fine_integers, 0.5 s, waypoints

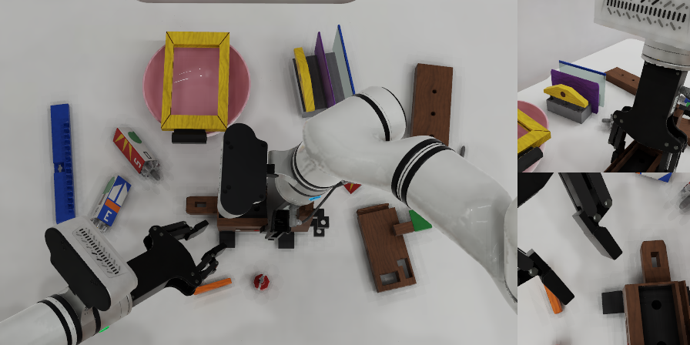R 367 -8 48, 0 23 -97, 100 -1 0, 52. L 309 71 117, 51 -65 -57, -77 -64 4, 29. Camera 165 5 950, 27 0 -96, 0 -100 0
36653,-786,4841,-21046,-20932,-2439,5198,30895,7057,11665,22321,-10209,11444,2886

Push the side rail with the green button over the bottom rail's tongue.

36543,-563,4734,-20906,-20956,-2553,6200,30896,7059,11666,22324,-10222,11432,2918
